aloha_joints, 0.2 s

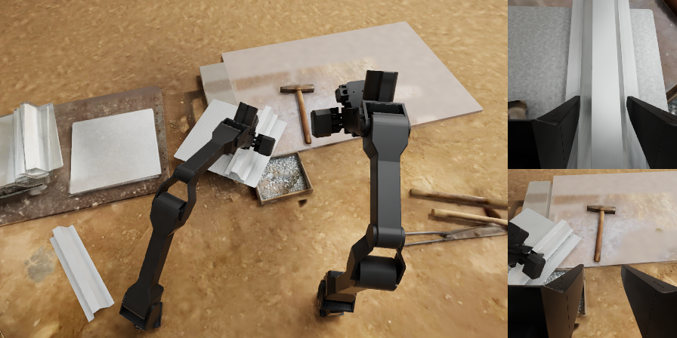R joints -10 85 102 -60 -11 -11, 388 -282 337, 74 8 -67, 11 -99 0, 34. L joints -31 138 119 -33 -4 -4, 530 -62 73, 55 -27 -79, -44 -90 0, 39. Camera -119 -40 925, 53 -2 -85, -6 -100 -1
[-0.549, 2.407, 2.083, -0.585, -0.062, -0.068, 0.45, -0.170, 1.489, 1.786, -1.050, -0.196, -0.189, 0.39]

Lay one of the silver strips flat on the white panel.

[-0.550, 2.413, 2.057, -0.555, -0.063, -0.068, 0.00, -0.170, 1.489, 1.786, -1.050, -0.196, -0.189, 0.39]
